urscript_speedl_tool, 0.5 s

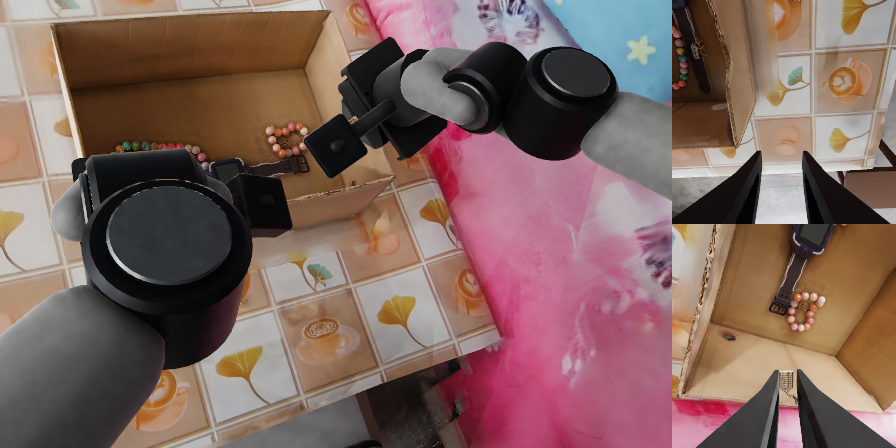R 186 491 331, -14 96 22, -69 -26 68, 13. L -18 467 146, -2 100 1, 28 1 -96, 29. Camera 629, 30 88 38, 95 -32 0

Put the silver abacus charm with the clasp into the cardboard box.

speedl(in_tool([0.023, 0.046, 0.180, -0.09, -0.17, 0.49]), a=5) # right
rq_move(226) # right
speedl(in_tool([0.189, 0.020, 0.154, -0.02, 0.02, -0.20]), a=5) # left
rq_move(172) # left
